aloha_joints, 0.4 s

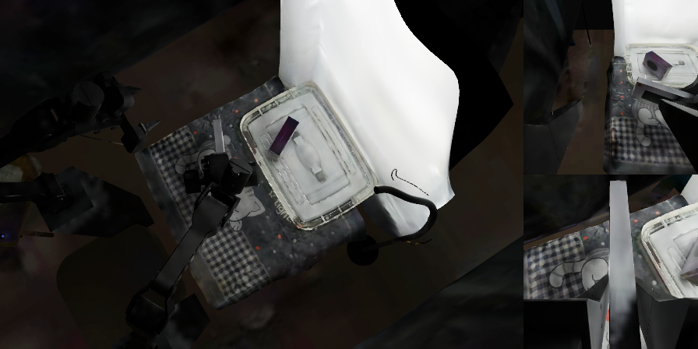R joints 28 124 104 -38 -25 -30, 441 67 115, 24 60 -76, 91 -41 -3, 16. L joints -1 70 74 -43 0 0, 358 245 277, 77 -1 -64, -1 -100 0, 85. Camera 413 -182 1284, 9 14 -99, 85 -52 0
[-0.009, 1.226, 1.284, -0.745, -0.001, -0.001, 0.99, 0.492, 2.157, 1.814, -0.656, -0.429, -0.519, 0.19]

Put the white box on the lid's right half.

[-0.009, 1.226, 1.284, -0.745, -0.001, -0.001, 0.99, 0.492, 2.151, 1.900, -0.739, -0.433, -0.521, 0.00]
